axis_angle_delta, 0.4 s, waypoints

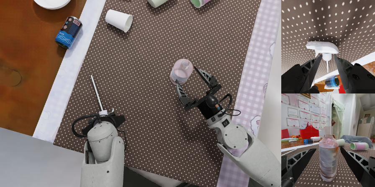R 527 -118 121, 100 7 0, 7 -100 -1, 82. L 561 207 35, 44 -9 -89, 19 98 0, 44. Camera 388 144 1068, 17 -9 -98, -50 -87 0

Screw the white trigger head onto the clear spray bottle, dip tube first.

right position: 1.8 0.0 0.0; rotation: 0.42 0.87 -0.28 0.2
left position: 0.5 0.0 -0.9; rotation: 0.11 -0.81 0.58 0.2; gripper: 4.3
